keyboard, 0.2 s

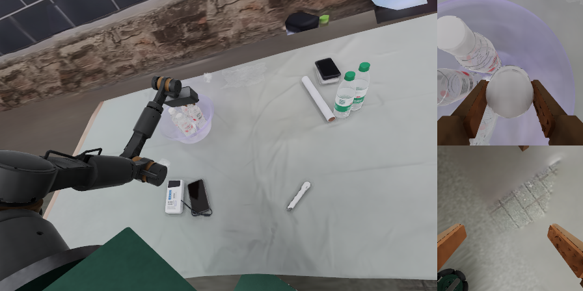R 484 876 -108, 25 91 32, 81 -1 -59, 72. L -356 647 743, 2 88 47, 100 1 -5, 33. Base. Head 36 59. Camera 833, -25 79 57, 95 31 0

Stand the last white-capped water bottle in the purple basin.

L> a2 f9 w1 x13
